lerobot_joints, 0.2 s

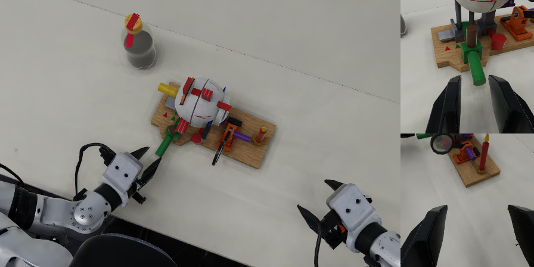R joints -69 -108 99 -11 73 -15 44, 246 -201 131, 41 70 -58, 86 -51 0, 57. L joints -34 73 -89 -40 -51 -13 54, 238 91 49, 84 -35 -41, -38 -92 -1, 25. Camera 84 -55 941, 24 8 -97, 31 -95 0
{"right_j1.pos": -69.4, "right_j2.pos": -107.9, "right_j3.pos": 99.4, "right_j4.pos": -11.0, "right_j5.pos": 73.5, "right_j6.pos": -14.9, "right_j7.pos": 44.0, "right_grip.pos": 70, "left_j1.pos": -34.1, "left_j2.pos": 73.0, "left_j3.pos": -88.7, "left_j4.pos": -39.6, "left_j5.pos": -50.8, "left_j6.pos": -13.4, "left_j7.pos": 54.1, "left_grip.pos": 31}

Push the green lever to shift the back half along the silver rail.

{"right_j1.pos": -69.4, "right_j2.pos": -107.9, "right_j3.pos": 99.4, "right_j4.pos": -11.0, "right_j5.pos": 73.5, "right_j6.pos": -15.0, "right_j7.pos": 44.0, "right_grip.pos": 69, "left_j1.pos": -33.3, "left_j2.pos": 72.9, "left_j3.pos": -89.6, "left_j4.pos": -40.0, "left_j5.pos": -50.5, "left_j6.pos": -13.0, "left_j7.pos": 53.6, "left_grip.pos": 32}
